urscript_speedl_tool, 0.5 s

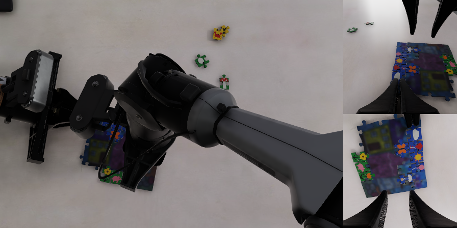R 15 786 212, 0 100 0, 37 0 93, 27. L -73 820 259, 90 44 -9, -9 -2 -100, 1. Camera 831, 5 95 31, 100 -6 0

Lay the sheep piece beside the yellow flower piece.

speedl(in_tool([-0.011, 0.126, 0.005, 0.01, 0.01, 0.37]), a=5) # right
rq_move(175) # right
speedl(in_tool([0.000, 0.000, 0.000, 0.00, 0.00, 0.00]), a=5) # left
rq_move(252) # left
